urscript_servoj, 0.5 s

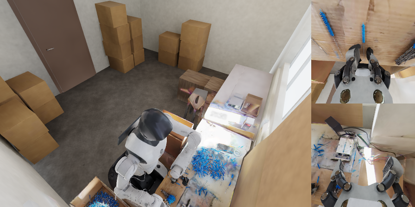R joints -89 -73 91 -126 -73 1 63, 463 -249 195, 82 12 -57, 14 -99 0, 120. L joints -7 -85 44 -100 -100 43 15, 261 36 12, 0 0 -100, 11 -99 0, 16. Camera 426 -495 1540, -41 59 -69, 82 58 0
servoj([-1.5490, -1.2792, 1.5938, -2.2007, -1.2763, 0.0237, 1.0955]) # right
rq_move(0) # right
servoj([-0.1226, -1.4849, 0.7603, -1.7374, -1.7381, 0.7523, 0.2537]) # left
rq_move(220) # left

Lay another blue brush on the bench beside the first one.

servoj([-0.1208, -1.4867, 0.7607, -1.7353, -1.7418, 0.7514, 0.2637]) # left
rq_move(255) # left
